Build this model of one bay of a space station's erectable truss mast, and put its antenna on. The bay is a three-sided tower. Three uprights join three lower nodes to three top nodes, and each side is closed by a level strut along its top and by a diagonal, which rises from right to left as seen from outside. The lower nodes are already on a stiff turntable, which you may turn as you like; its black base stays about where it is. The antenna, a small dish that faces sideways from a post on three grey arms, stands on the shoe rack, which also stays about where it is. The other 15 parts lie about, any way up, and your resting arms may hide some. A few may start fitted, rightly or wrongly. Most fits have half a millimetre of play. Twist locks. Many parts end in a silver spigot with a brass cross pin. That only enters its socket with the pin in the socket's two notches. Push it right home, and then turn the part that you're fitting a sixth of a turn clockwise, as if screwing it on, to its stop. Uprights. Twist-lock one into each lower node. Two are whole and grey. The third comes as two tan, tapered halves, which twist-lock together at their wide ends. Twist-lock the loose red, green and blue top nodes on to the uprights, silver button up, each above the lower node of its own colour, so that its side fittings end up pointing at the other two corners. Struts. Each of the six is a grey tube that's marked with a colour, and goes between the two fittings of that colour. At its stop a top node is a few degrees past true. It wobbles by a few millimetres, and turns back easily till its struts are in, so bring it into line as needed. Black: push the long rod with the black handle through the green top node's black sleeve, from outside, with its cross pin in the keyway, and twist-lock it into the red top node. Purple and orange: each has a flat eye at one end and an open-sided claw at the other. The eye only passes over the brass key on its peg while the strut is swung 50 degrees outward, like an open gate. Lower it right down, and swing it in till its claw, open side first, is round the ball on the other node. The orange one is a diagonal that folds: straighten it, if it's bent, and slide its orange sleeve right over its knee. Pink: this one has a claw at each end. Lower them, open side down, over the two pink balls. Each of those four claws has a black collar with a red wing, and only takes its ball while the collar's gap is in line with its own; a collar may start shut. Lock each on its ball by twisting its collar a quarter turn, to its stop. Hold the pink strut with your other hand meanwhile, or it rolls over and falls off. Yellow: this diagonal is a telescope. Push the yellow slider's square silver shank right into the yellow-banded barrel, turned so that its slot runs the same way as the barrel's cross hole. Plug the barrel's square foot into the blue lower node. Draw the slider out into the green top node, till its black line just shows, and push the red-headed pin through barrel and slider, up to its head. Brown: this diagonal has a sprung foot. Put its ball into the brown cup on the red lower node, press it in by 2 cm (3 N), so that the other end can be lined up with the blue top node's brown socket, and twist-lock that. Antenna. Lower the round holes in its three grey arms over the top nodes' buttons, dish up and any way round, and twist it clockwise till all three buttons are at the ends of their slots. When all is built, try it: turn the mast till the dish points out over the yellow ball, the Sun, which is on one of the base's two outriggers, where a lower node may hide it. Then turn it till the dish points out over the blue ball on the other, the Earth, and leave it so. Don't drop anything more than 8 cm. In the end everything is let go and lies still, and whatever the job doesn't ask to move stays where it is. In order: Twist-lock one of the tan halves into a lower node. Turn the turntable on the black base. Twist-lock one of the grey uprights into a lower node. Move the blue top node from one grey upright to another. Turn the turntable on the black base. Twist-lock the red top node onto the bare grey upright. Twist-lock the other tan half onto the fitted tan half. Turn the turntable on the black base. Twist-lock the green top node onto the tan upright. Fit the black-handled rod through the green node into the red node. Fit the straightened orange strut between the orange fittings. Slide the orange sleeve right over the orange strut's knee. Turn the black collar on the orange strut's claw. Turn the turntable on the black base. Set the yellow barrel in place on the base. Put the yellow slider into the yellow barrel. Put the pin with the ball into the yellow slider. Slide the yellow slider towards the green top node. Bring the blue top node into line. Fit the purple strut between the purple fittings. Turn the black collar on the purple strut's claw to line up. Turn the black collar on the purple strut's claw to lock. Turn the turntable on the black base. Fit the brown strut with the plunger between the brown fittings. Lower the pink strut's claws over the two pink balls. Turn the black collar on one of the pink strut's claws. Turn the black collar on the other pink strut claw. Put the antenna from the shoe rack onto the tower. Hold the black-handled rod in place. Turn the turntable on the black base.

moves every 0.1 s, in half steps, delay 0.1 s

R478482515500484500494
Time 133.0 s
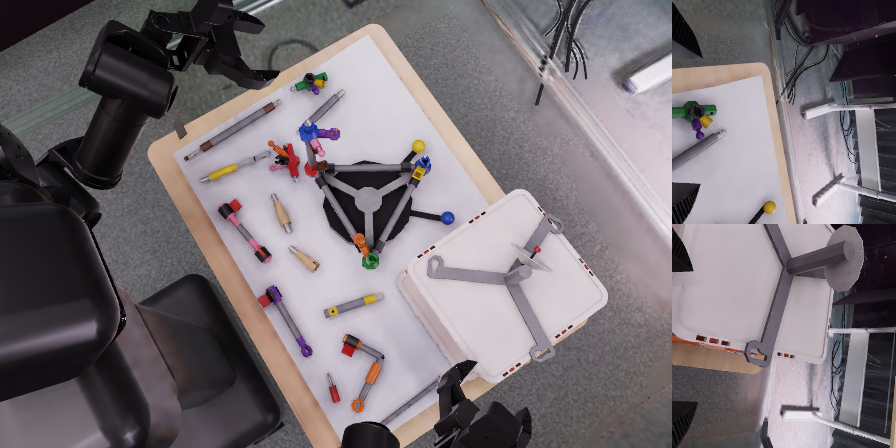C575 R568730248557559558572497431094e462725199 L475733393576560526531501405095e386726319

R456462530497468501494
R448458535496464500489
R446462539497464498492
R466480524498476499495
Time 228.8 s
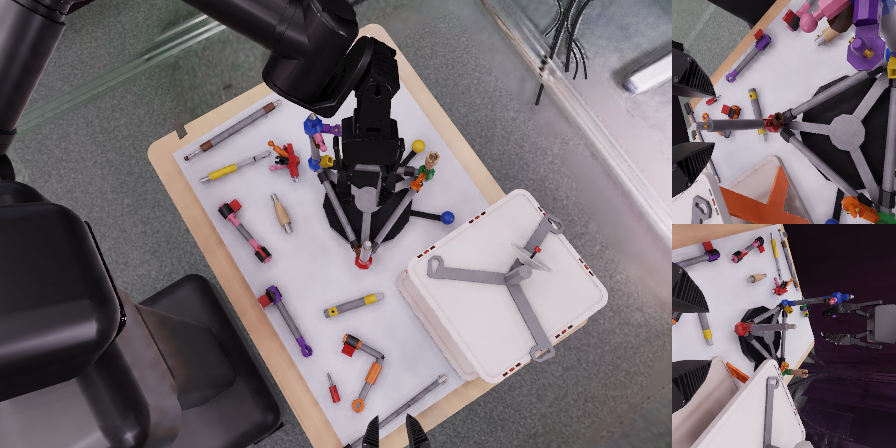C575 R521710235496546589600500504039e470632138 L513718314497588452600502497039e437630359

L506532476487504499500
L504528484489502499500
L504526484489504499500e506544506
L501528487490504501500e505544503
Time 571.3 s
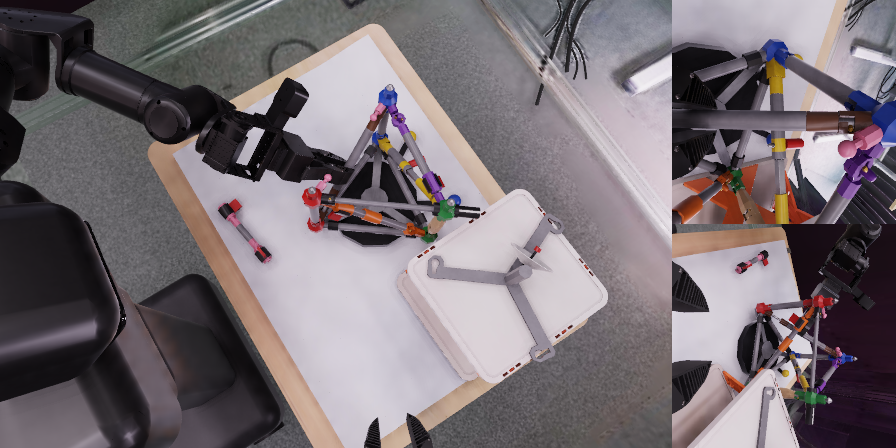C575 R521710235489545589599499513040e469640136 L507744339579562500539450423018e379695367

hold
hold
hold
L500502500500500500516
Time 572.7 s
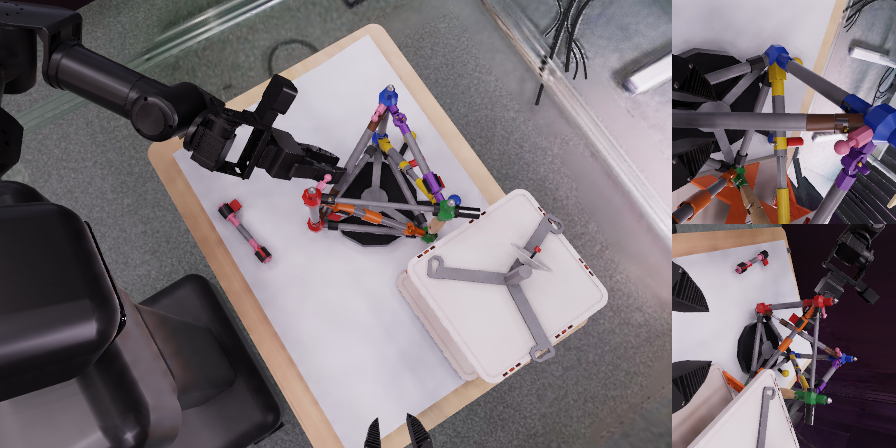C575 R521710235489545589599499513040e469640136 L502741339579561500539450423032e374691368

L471478498
L491492500
hold
hold
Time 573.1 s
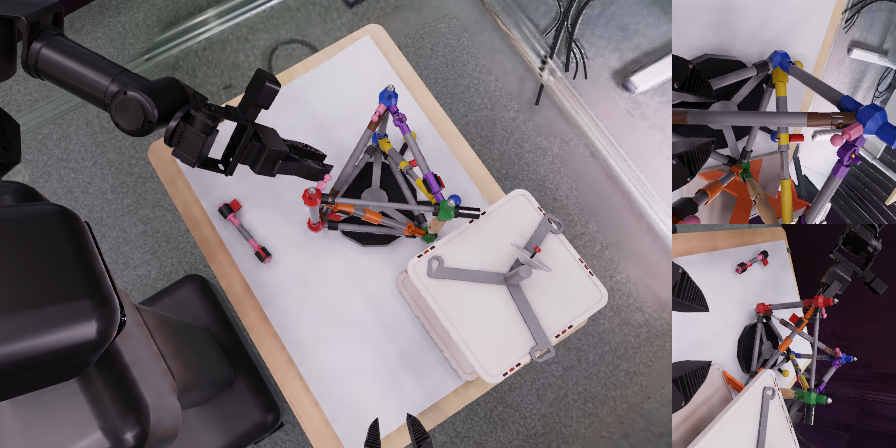C575 R521710235489545589599499513040e469640136 L497737338579561500539450423032e370686370

hold
L485510494507514504500
L468520487514528508500
L461522488516534509500
L460522485516534509500
L461522488517532510500
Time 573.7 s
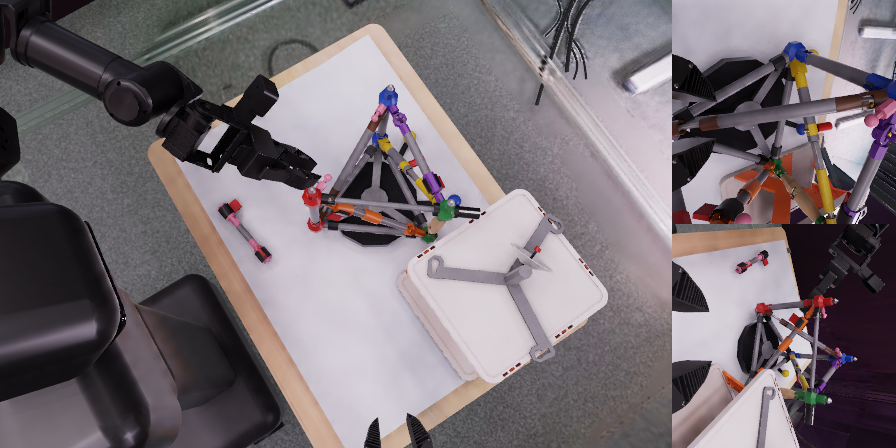C575 R521710235489545589599499513040e469640136 L491741335575565490525459412032e368681372

L462522486516534509500
L463520484517534507506
L463524488517532507506
L461522483516534509506
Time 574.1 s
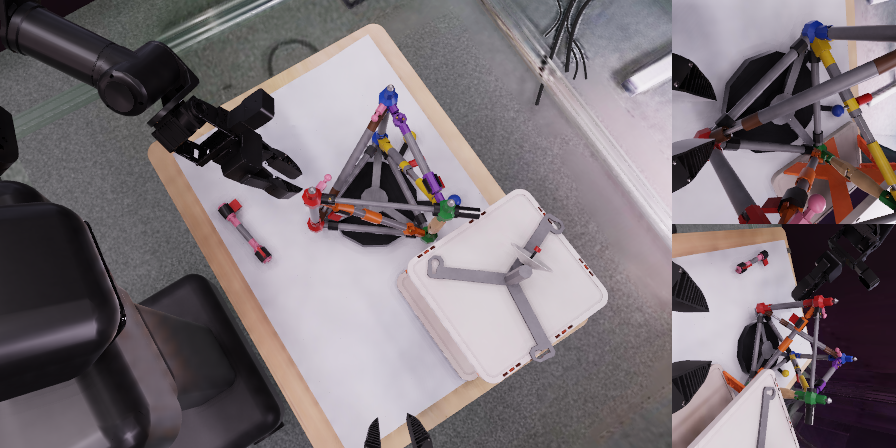C575 R521710235489545589599499513040e469640136 L483746332567572481504471404034e367676373

L462522486516534509500
L465520485516534509500
L462522486516534509500
L464518482517534507500
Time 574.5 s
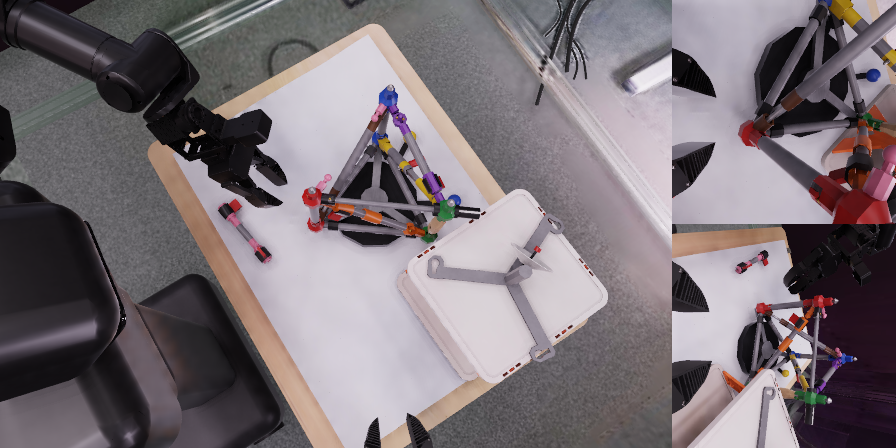C575 R521710235489545589599499513040e469640136 L474751329556578474481481404038e367675374

L462520481516534509500
L463520480514534508500
L465520481514534508500
L463522480516534509500
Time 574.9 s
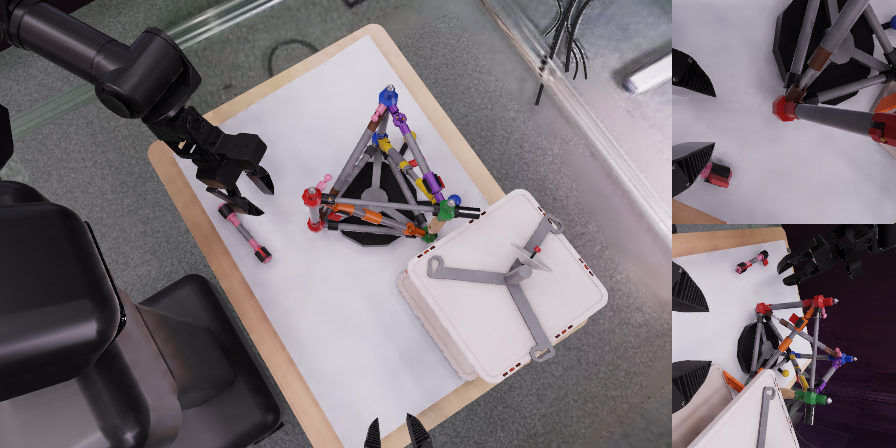C575 R521710235489545589599499513040e469640136 L466755326544585471459491409038e369675375

L465520481516534509500
L465518481514532508500
L473514483510526506500
L477512485509520505500
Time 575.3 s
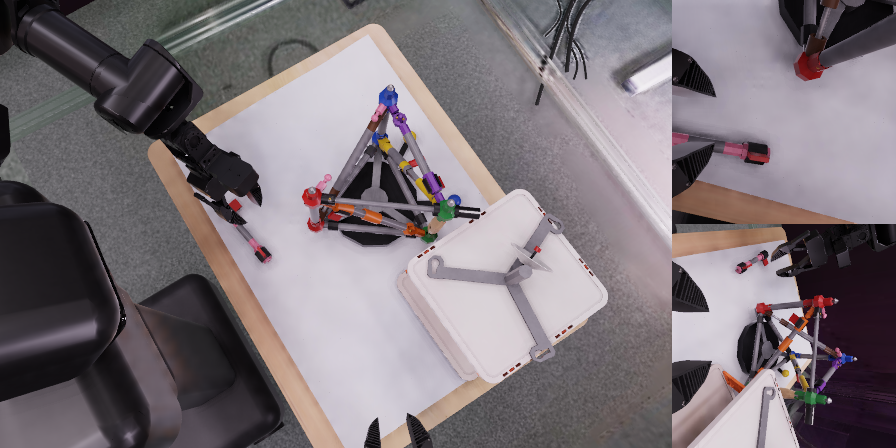C575 R521710235489545589599499513040e469640136 L459759323532590472439497421038e373677375

L489508491505512503500
L489506491503510502500
L490506494505512503500
L486506492505512503500
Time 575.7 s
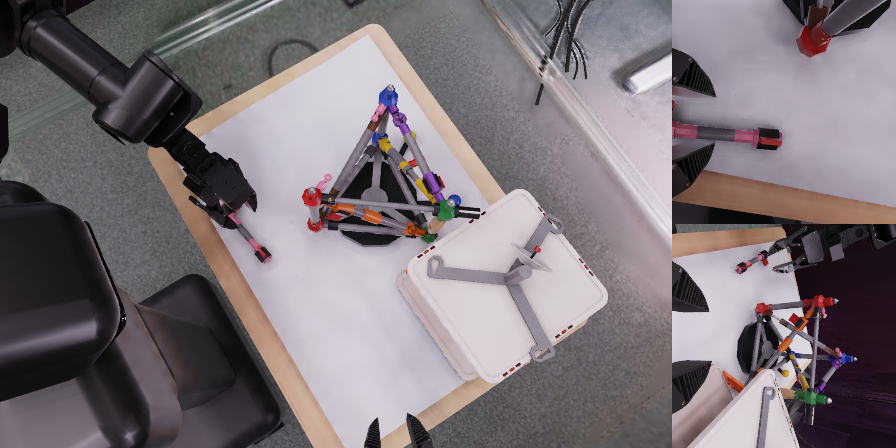C575 R521710235489545589599499513040e469640136 L456761321527592473432499427038e374678375

L490506492503510502500
L488506493503508502500
L490506494503510502500
L490506492503510502500
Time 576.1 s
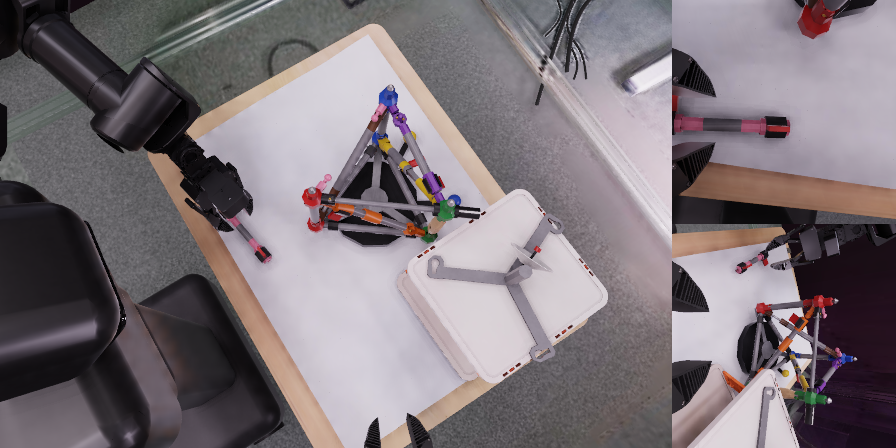C575 R521710235489545589599499513040e469640136 L453763320524593474427500432038e375678375

L496504495
hold
hold
hold
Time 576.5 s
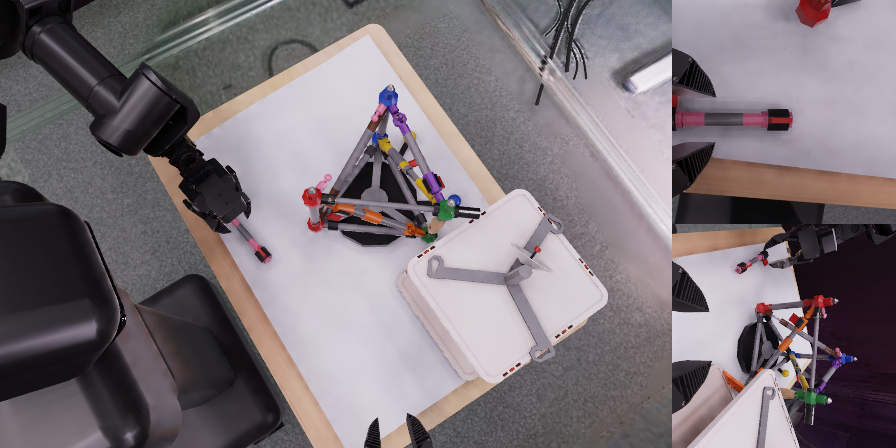C575 R521710235489545589599499513040e469640136 L453763320523594474425500434038e376679375

L507520492
L512542486
L510550483
L506544485
L504536489
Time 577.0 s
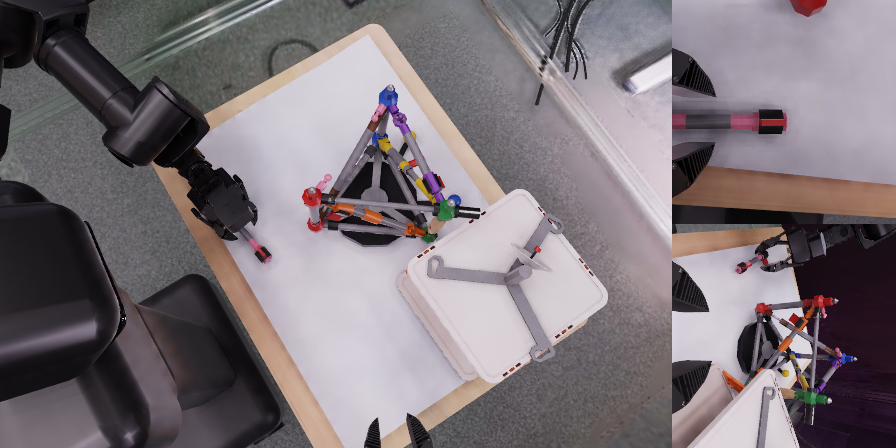C575 R521710235489545589599499513040e469640136 L455770317523594474424501435038e379683374

L502530492
L500518496502500501461
L500508500502500501461
L500502500500500500472
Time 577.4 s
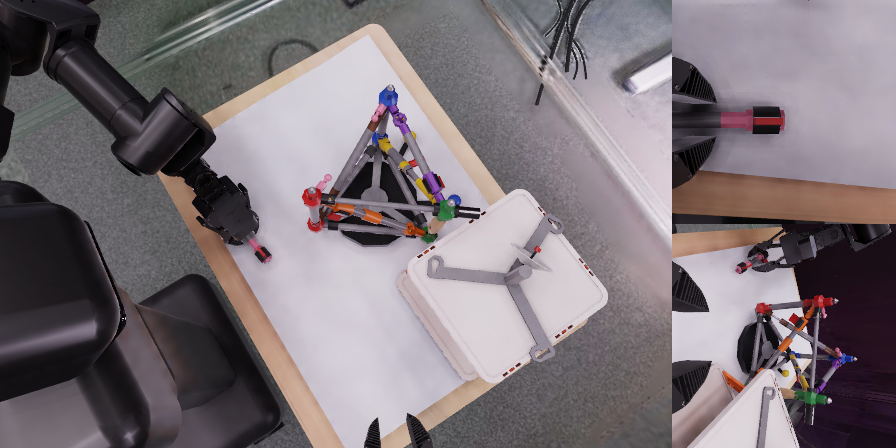C575 R521710235489545589599499513040e469640136 L456775316523594475424501435021e381686372

L499502502499500502487
L499502502499500502487
L499502502500500500487
L498482503
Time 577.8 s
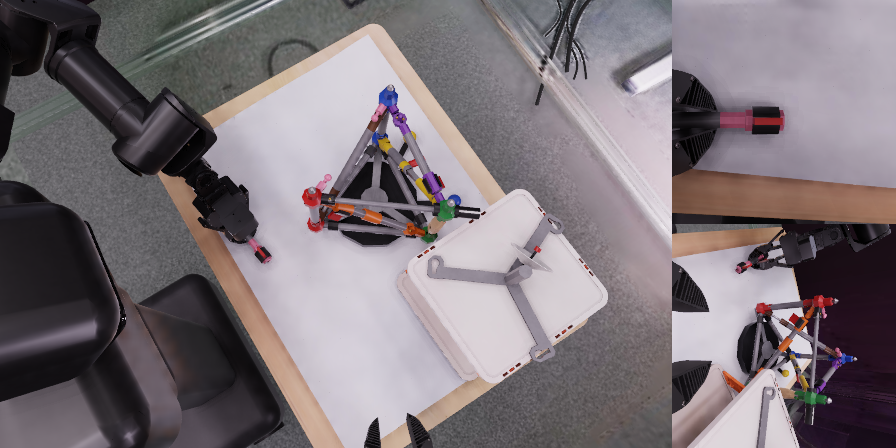C575 R521710235489545589599499513040e469640136 L456775316522594474424500435014e381686372

L497460505
L502446505
L504444505
L503466502
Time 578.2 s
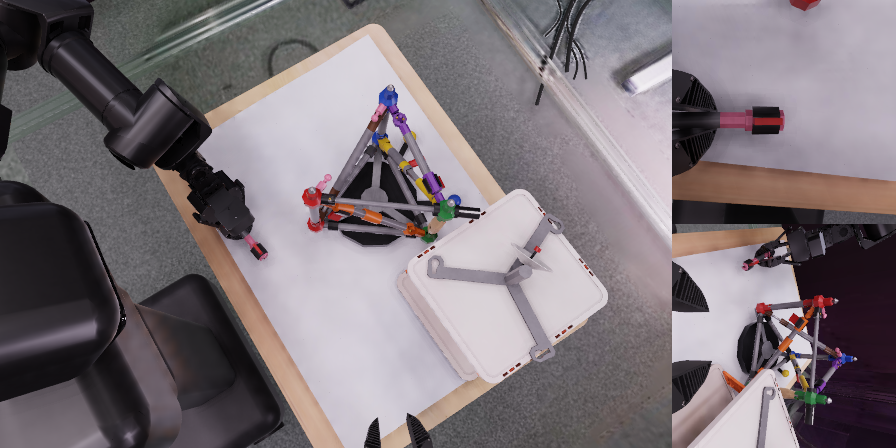C575 R521710235489545589599499513040e469640136 L454768316522594474424500435014e380683374

L505486503
hold
hold
hold
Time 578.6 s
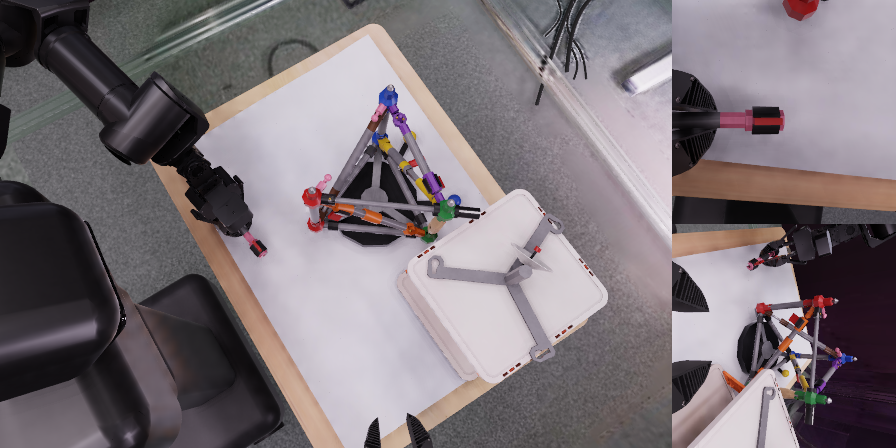C575 R521710235489545589599499513040e469640136 L455765317522594475424500435014e379681374

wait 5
L503460511500512491490
L505422524501526482490
L514408537503530479490
L515410538502530480490
L527412542503530479490
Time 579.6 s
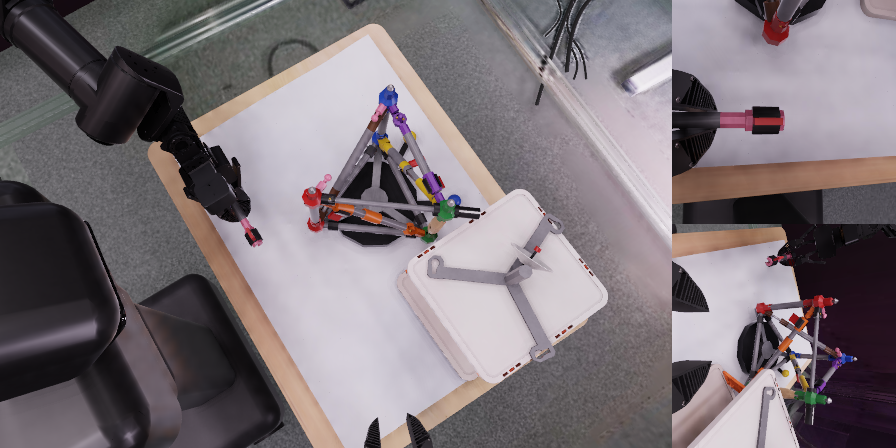C575 R521710235489545589599499513040e469640136 L457750321528591469414510450014e371670377

L533416544503530479490
L542418548503530479490
L547422551503528479490
L554428551503528479490
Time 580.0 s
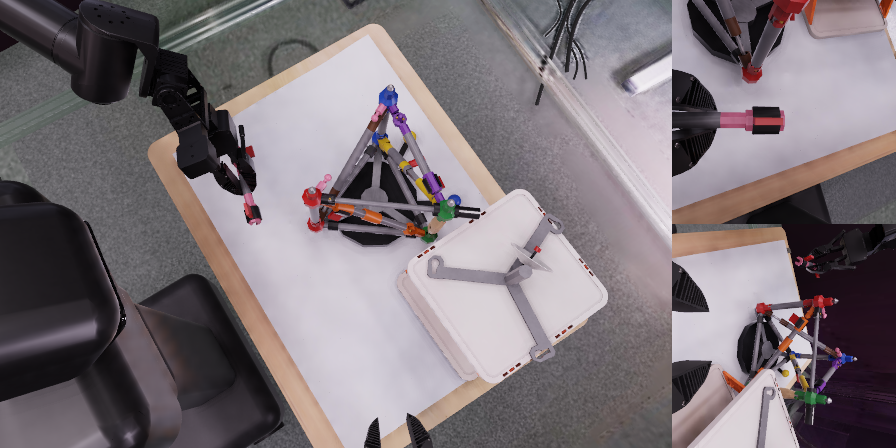C575 R521710235489545589599499513040e469640136 L463732328533586462407523471014e364660376

L558430548501528478490
L563436547501528478490
L564442545503528479490
L568452538501528478490
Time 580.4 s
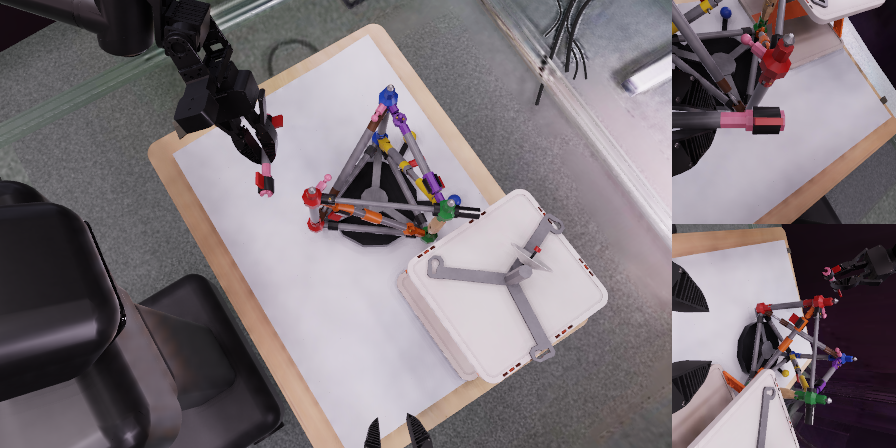C575 R521710235489545589599499513040e469640136 L474718337537581455408538493014e367660377

L570458534501528478490
L569468529500528479490
L569472525500528479490
L565486518500528479490e586514502
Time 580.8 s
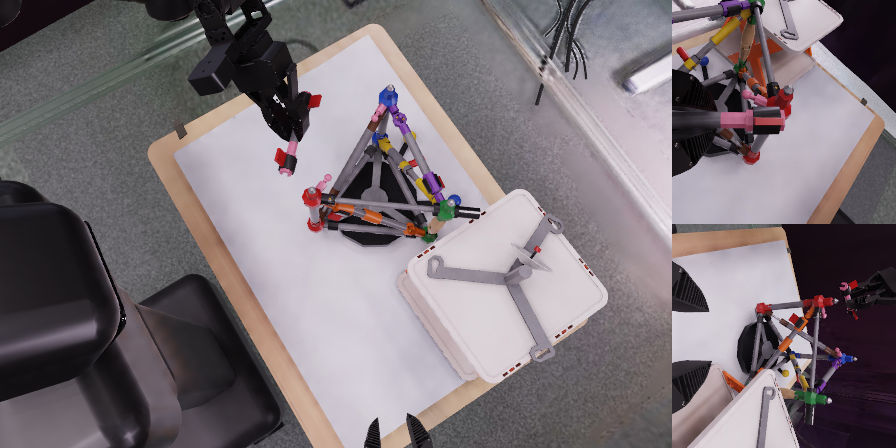C575 R521710235489545589599499513040e469640136 L488710342538576447415552513014e381665379

L567494512501528478490e591514498
L559508505502528480490
L551514499500524484490
L538514498500516488490
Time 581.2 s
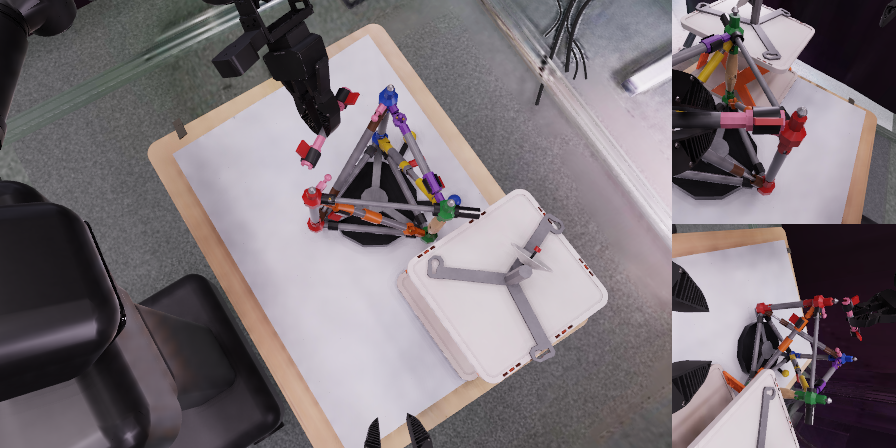C575 R521710235489545589599499513040e469640136 L500709343536570439429564531014e398669378

L528514495500512491490
L522514494499510493490
L518512492498508495490
L516512495500506496490
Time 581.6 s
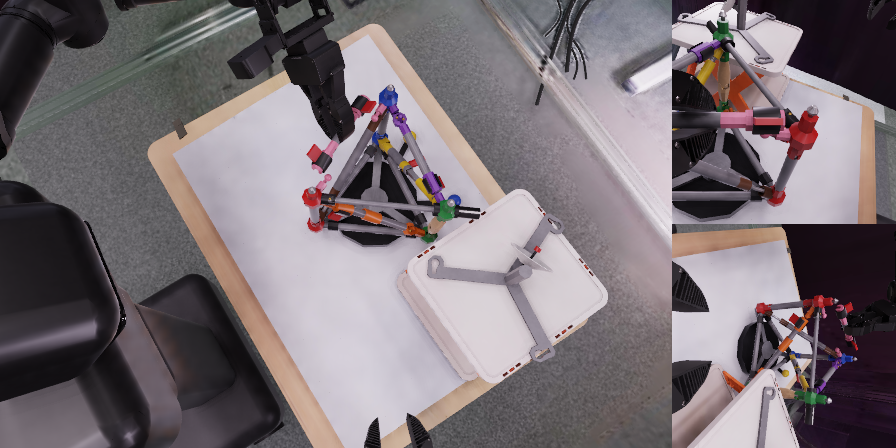C575 R521710235489545589599499513040e469640136 L505712341535568435437568538014e408672375

L514510496500504496490
L510508494500504496490
L510508494499504497490
L511508492499506497490
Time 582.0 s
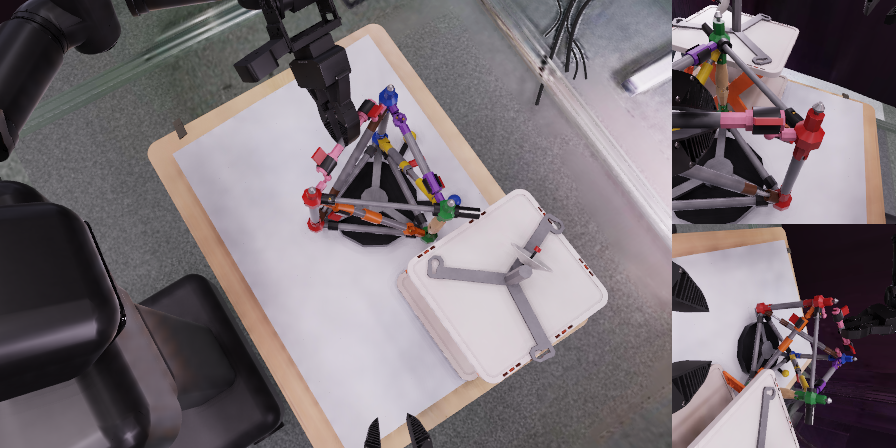C575 R521710235489545589599499513040e469640136 L507714341534567434441570540014e412673374

L510508494
L505506498
hold
hold
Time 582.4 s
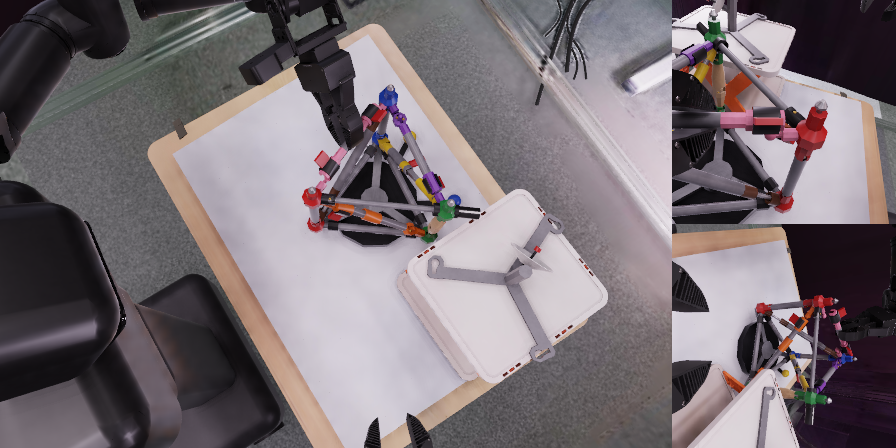C575 R521710235489545589599499513040e469640136 L508715340533567434442570542014e416674372

hold
L504504497498502499490
L506508497
L505508498
L503504499
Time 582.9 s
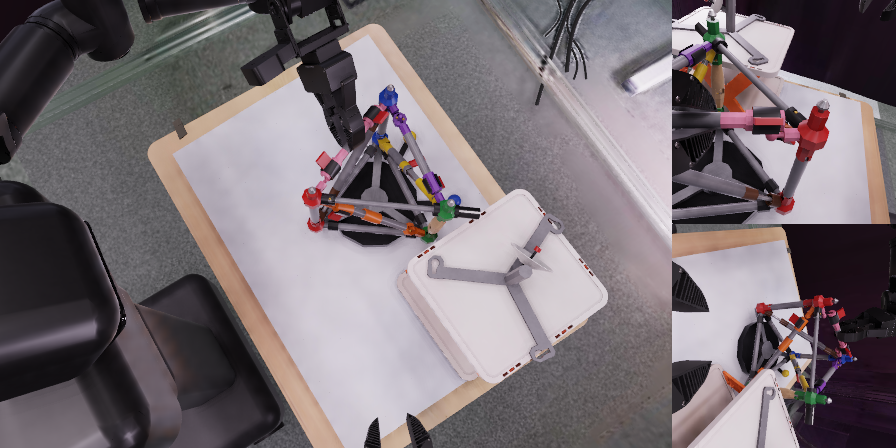C575 R521710235489545589599499513040e469640136 L509716339533566433443571542014e417674372

hold
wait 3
L498506499
L496510500
L497512501
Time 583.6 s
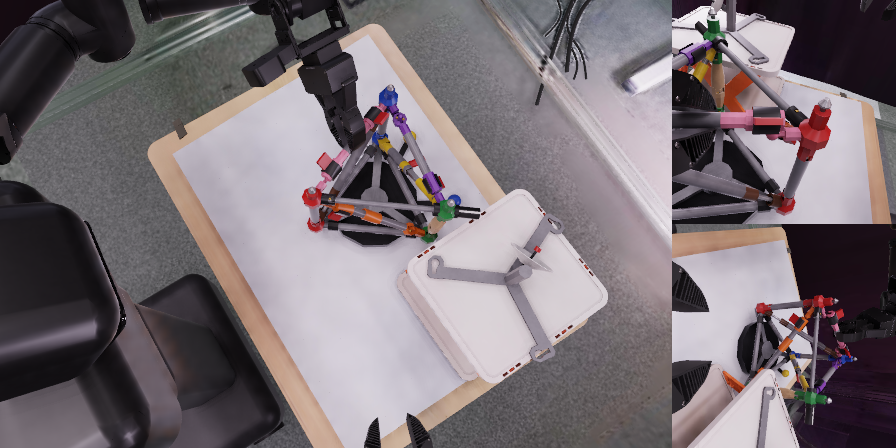C575 R521710235489545589599499513040e469640136 L509717339533566433443571542014e417675371

L497510501
L500510500
L501510498
L500510500
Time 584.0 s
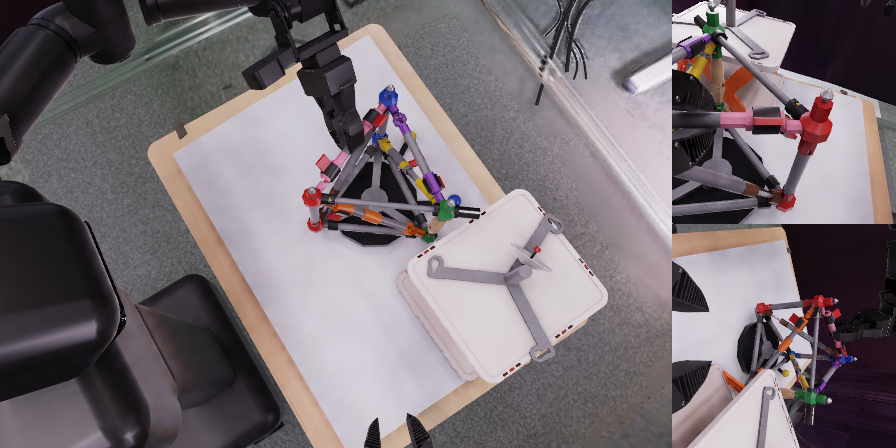C575 R521710235489545589599499513040e469640136 L509719339533566433443571542014e417675371

L500512500
L500512500
L498510499
L498506499
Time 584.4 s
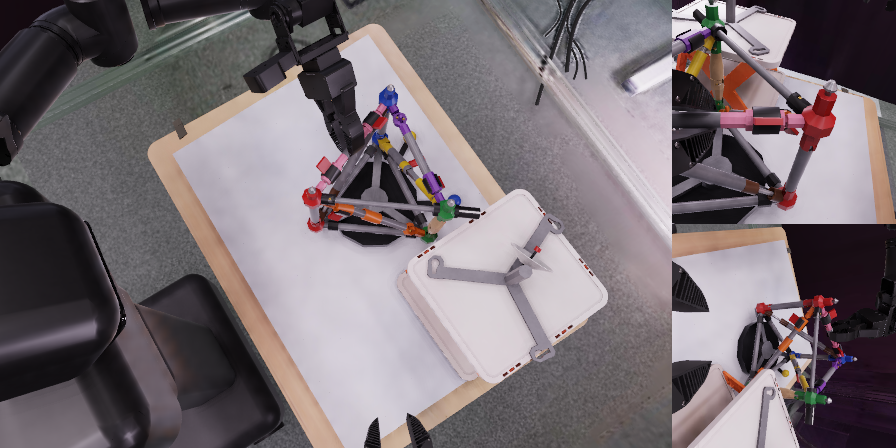C575 R521710235489545589599499513040e469640136 L509721339533566433443571542014e418676371

hold
hold
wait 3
R494464515512498507495
R488426530526498515495
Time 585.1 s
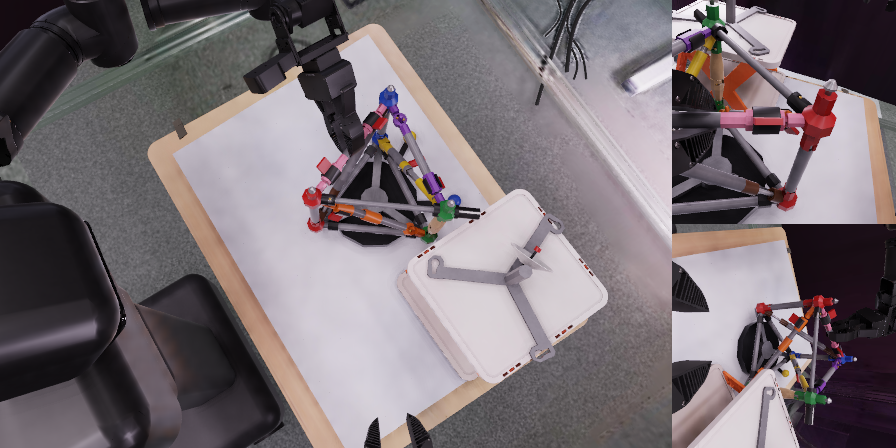C575 R521708235488543589599501513039e469640136 L509721339533566433443571541014e418677371

R476416555522494510490
R465424572512490502493
R460442576505488496490
R464464569499488493493
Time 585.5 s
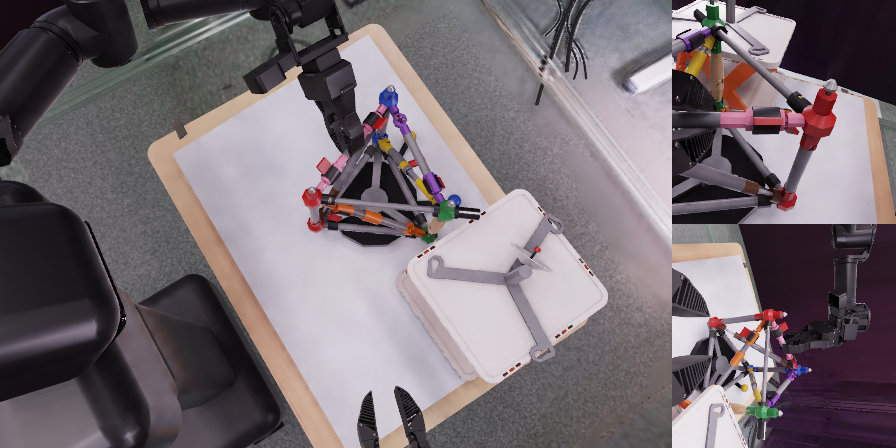C575 R516694246482532593598505517030e469640136 L509721339533566433443571542014e418677371

R467472564496490491495
R478480543497494494500
R476486544497492494494
R472492558494492490494
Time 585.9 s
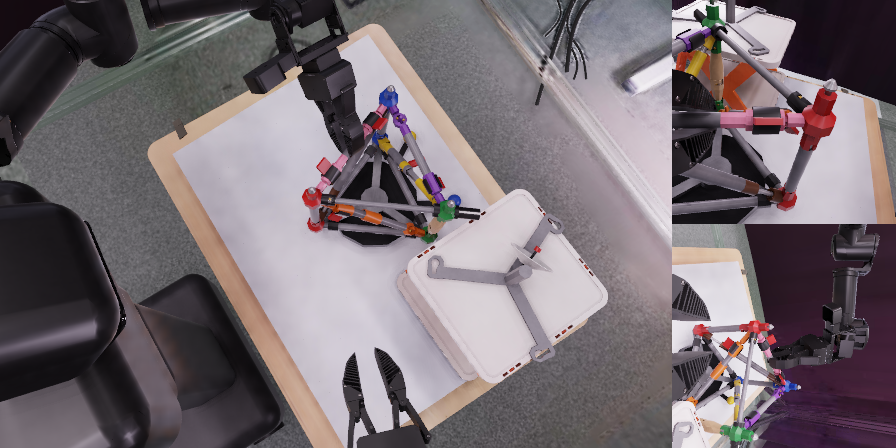C575 R511690257478535591597501523024e473641137 L509721339533566433443571542014e418677371

R465488567493490487500
R475490545495492493500
R475492545493494492495
R475498557491494488495
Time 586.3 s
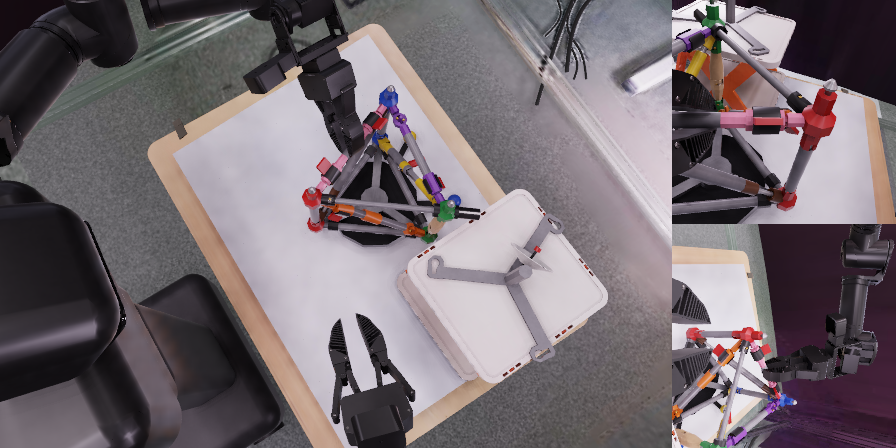C575 R506689268477541588596496527019e480644140 L509721339533566433443571542014e418677371

R463494566492490486500
R476494544494492490500
R475496545494492490495
R475502557491494488495
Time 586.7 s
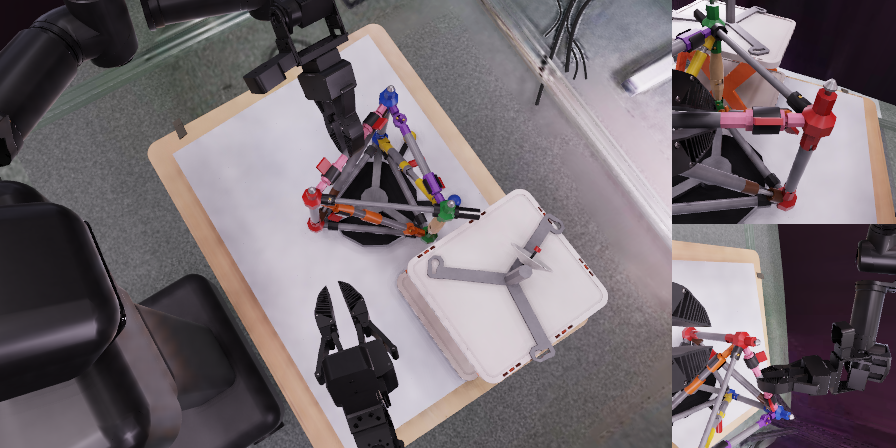C575 R501689279476549584594491532015e491648146 L509721339533566433443571542014e418677371

R465500567490490485500
R477498545494494490500
R477500545494494490500
R477510558489494487500
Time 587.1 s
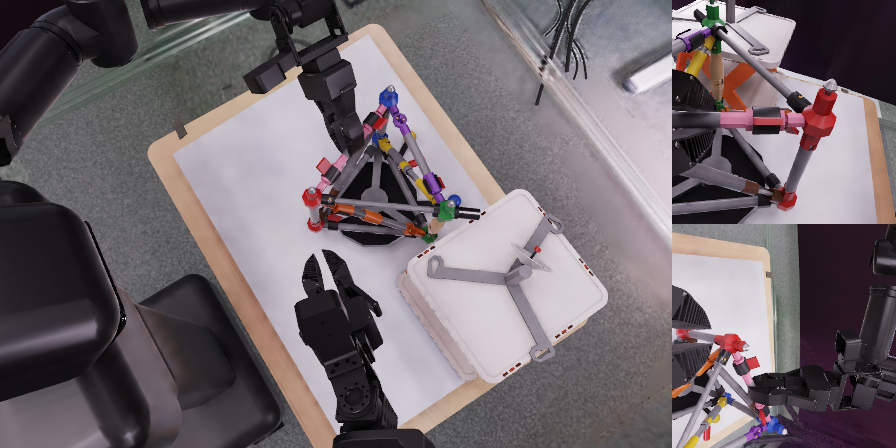C575 R496690289477556580592486537011e504652157 L509721339533566433443571542014e418677371

R471506569490490485500e575536608
R482500545494494490500e545528575
R484502546494494490495
R481512558490494485495
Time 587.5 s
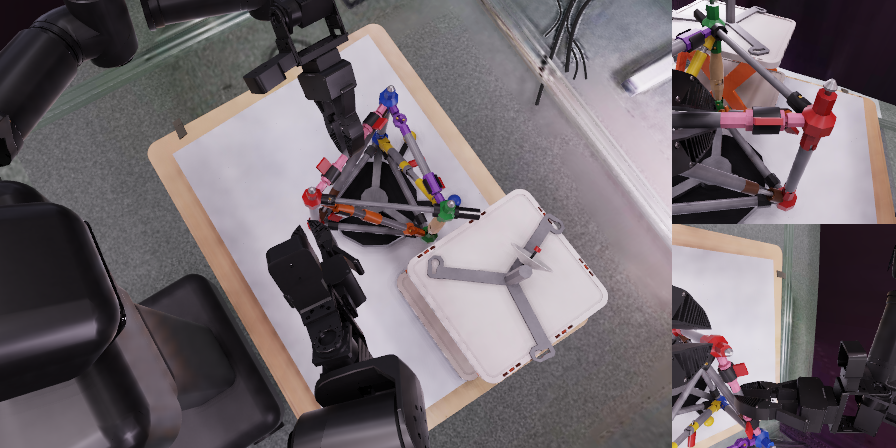C575 R491692300478563574589481542010e516657175 L509721339533566433443571542014e418677371

R474514568488492484500
R483510543491494491500
R486512545491494488496
R487520557486494483500
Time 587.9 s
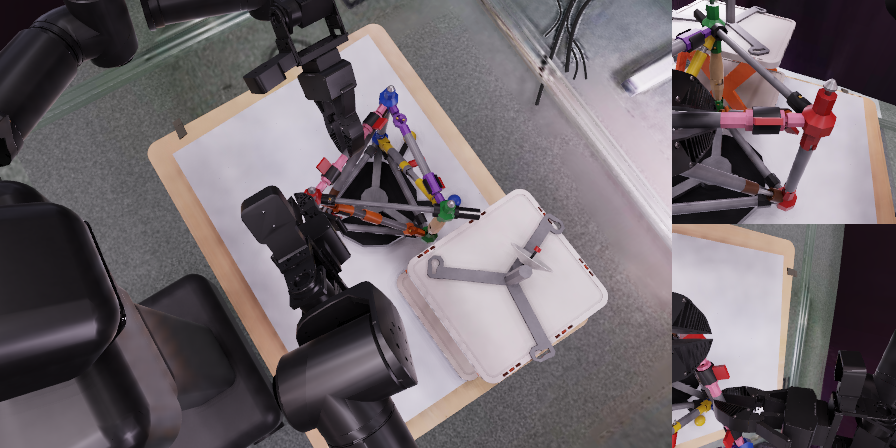C575 R487695311481570568584476548001e523658195 L509721339533566433443571542014e418677371

R479522566485492482500
R492514539491496488500
R496516539490494485500
R500524553484492480500
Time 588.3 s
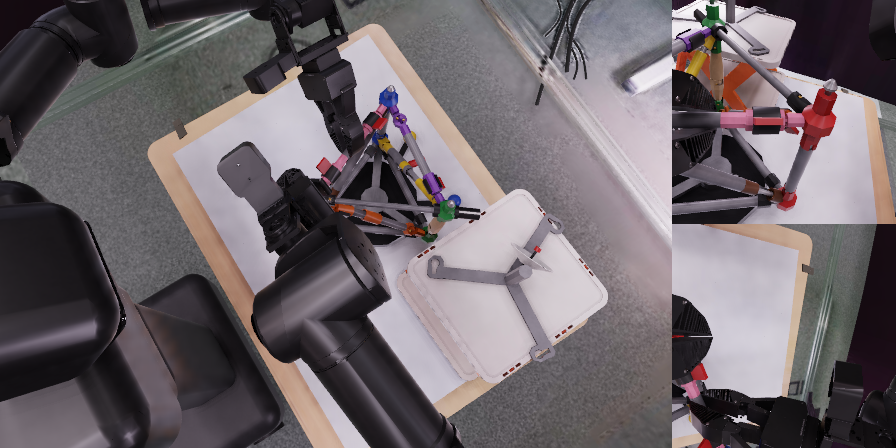C575 R484699321486578561579471554000e524654215 L509721339533566433443571542014e418677371

R491524550485492482500
R505522540486494481500
R510522531486494481500e481442556
R512520527486494483500e478440547
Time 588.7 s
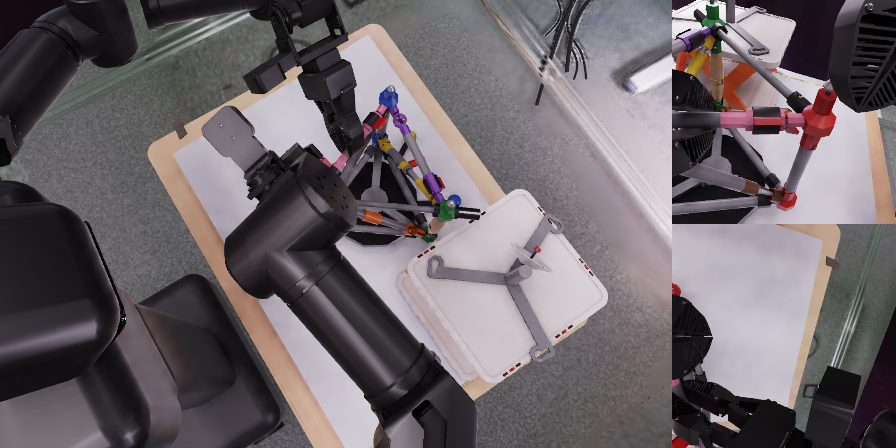C575 R484703330494585552572467562000e521648230 L509721339533566433443571542014e418677371

R513514518491496488500
R515512511492498489500
R516510504491498491500
R517508503493496492500e490464510
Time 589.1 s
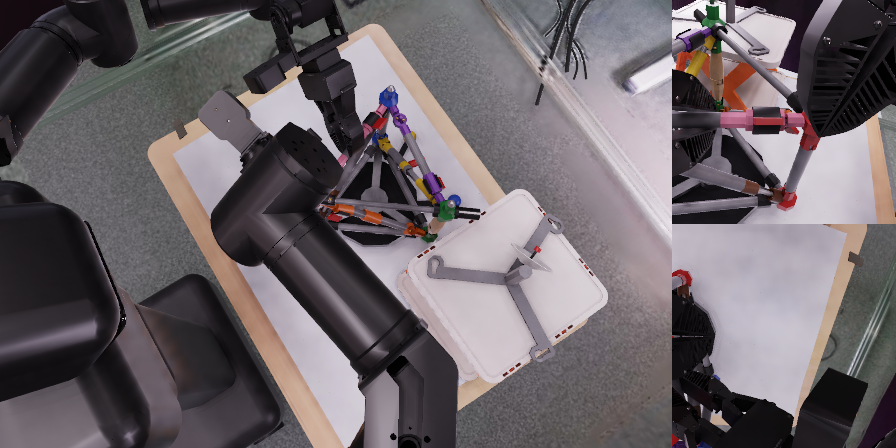C575 R486706334500589546567466566000e518640237 L509721339533566433443571542014e418677371

R515506502495498493500e489466508
R515508502493498492500
R512508502495498493500
R512506502495498493500
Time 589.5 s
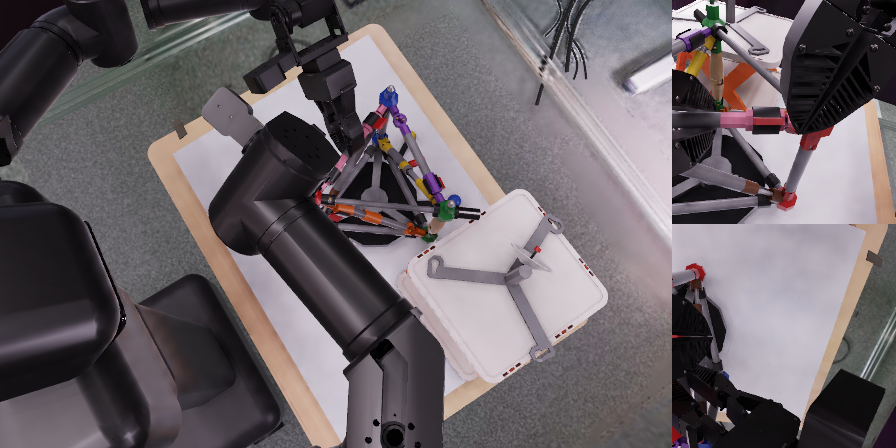C575 R489708334504590542563465569000e516635239 L509721339533566433443571542014e418677371

R511506501495498493500
R505502503
hold
hold
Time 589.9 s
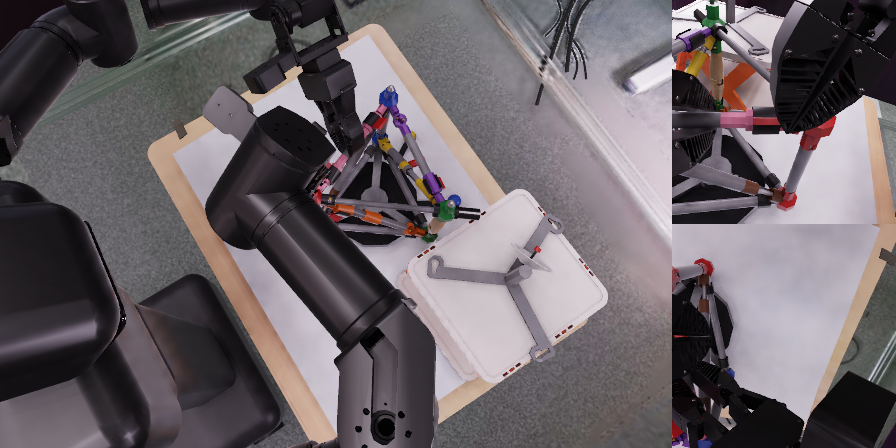C575 R490708335507591541561464570000e515633241 L509721339533566433443571542014e418677371

hold
R501522503
R501544507
R503544502
R508530498502500501500
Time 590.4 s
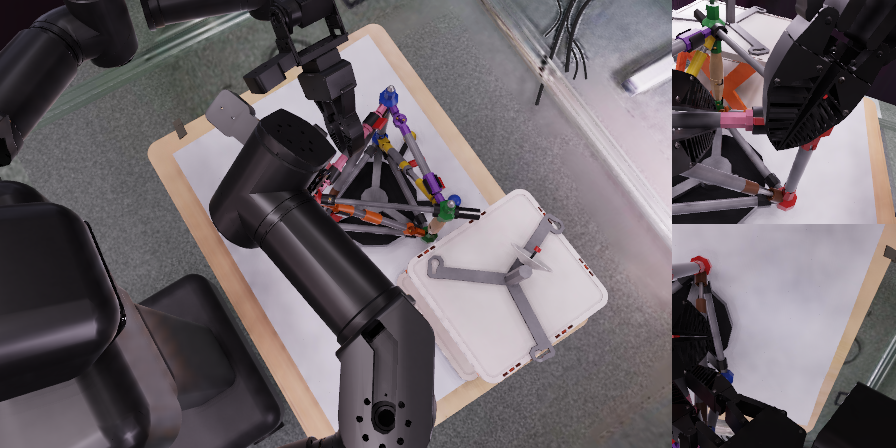C575 R490713335507591540561464570000e515635242 L509721339533566433443571542014e418677371

R515510494
R514502487
R519498483
R521500482
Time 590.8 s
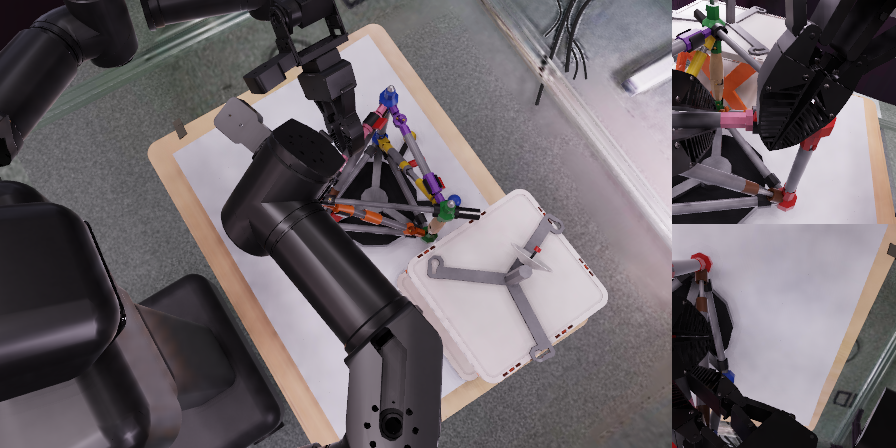C575 R493715334507591542561463570000e516637239 L509721339533566433443571541014e418677371

R518500485
R517500486
R510500490
R507502492
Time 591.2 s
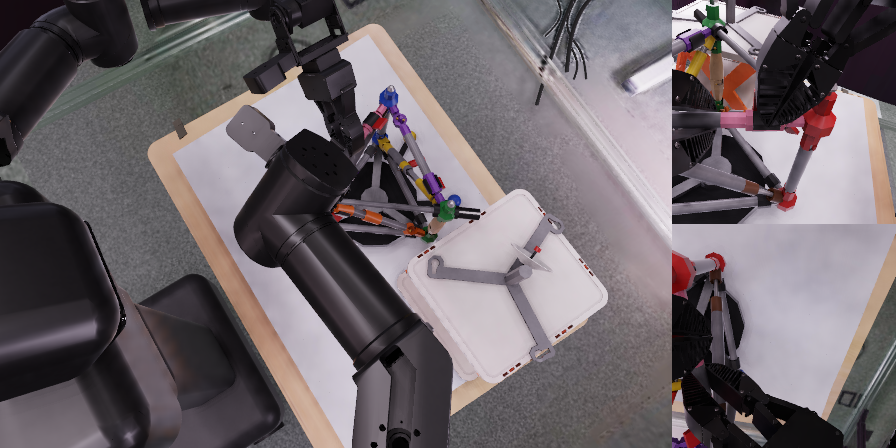C575 R497715332507591541562463570000e518636235 L509721339533566433443571541014e418677371

R508502493
R510502490
R509502491
R507504492
